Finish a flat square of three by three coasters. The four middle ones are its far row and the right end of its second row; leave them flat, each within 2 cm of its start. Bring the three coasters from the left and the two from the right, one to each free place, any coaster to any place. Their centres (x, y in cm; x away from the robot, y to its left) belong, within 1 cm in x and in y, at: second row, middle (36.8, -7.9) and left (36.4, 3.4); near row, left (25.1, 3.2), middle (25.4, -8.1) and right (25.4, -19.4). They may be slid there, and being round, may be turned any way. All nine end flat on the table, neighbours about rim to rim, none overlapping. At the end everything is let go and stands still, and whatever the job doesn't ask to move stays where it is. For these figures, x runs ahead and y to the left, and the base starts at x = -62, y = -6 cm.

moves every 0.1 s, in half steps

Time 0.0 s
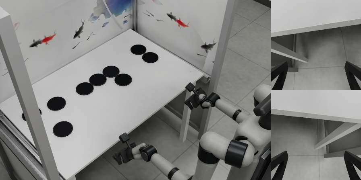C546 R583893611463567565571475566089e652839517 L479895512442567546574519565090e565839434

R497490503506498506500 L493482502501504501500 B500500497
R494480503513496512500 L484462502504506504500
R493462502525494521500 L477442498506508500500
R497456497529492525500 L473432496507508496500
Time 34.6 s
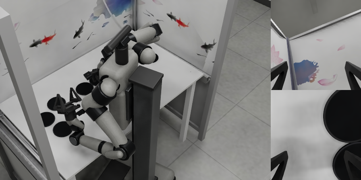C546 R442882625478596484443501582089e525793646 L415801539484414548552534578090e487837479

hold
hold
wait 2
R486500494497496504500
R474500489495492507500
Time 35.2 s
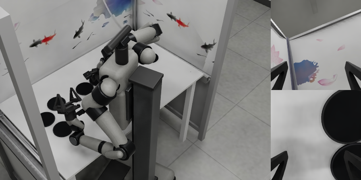C546 R440881626476596484442499581089e524794646 L415801539484414548552534578090e487837479

R448500480491490512500
R434500470487488514500e476536493
R409498458485492515500e457556487
R391492459487496514500
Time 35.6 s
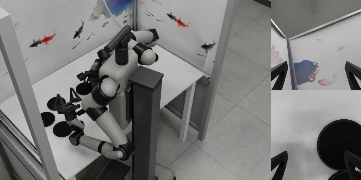C546 R426881620468591475437500578089e519803643 L415801539484414548552534578090e487837479

R378488459491506514500
R386492453493512508500
R389498446494520501500
R385496451499526498500
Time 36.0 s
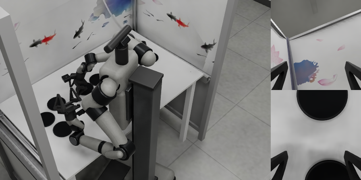C546 R404881613462589476446500584089e503818635 L415801539484414548552534578090e487837479

R386494453503532496500
R391496450503536496500
R406502456502536492500
R418506458501536488500
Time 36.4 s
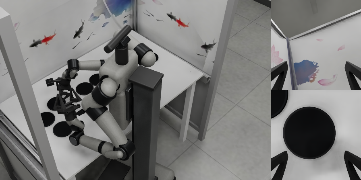C546 R385882605462592488469500595089e481829620 L415801539484414548552534578090e487837479

R433506468502536487500
R441506471502534487500
R459512470501526488500e433496431
R474516473498522488500
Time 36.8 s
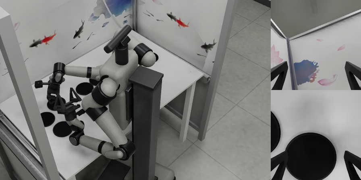C546 R373884601467594498490499599089e466830605 L415801539484414548552534578090e487837479

R486512483497514490500
R491506491499510494500
R498506492500504496500
R504506498
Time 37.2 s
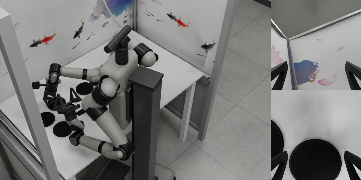C546 R371884600469595499495500600089e461829600 L415801539484414548552534578090e487837479

R508508498
R507506501
R506506499
R509506500
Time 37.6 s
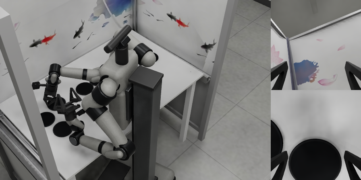C546 R371884600470595499496500600089e461829600 L415801539484414548552534578090e487837479

R506506499
R504504500
hold
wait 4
R487510498
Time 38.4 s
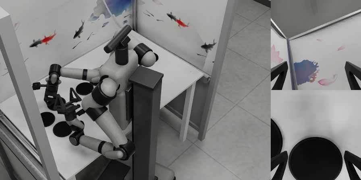C546 R372886600471596499496500600089e461829600 L415801539484414548552534578090e487837479

R477520499
R476514497
R475504500
R478508496
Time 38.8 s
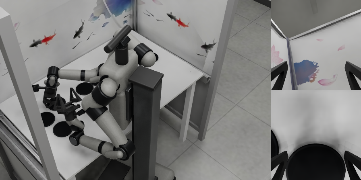C546 R369890600472596500496499600089e458827599 L415801539484414548552534578090e487837479

R483512498
R489510497
R488506499
R490504499
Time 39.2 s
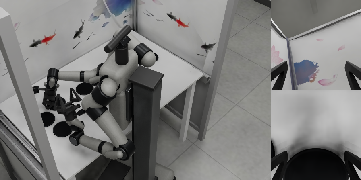C546 R369893600472596500496499600089e457826598 L415801539484414548552534578090e487837479

R492504498
R490504499
R493506499e497492511
R497508499e499494512
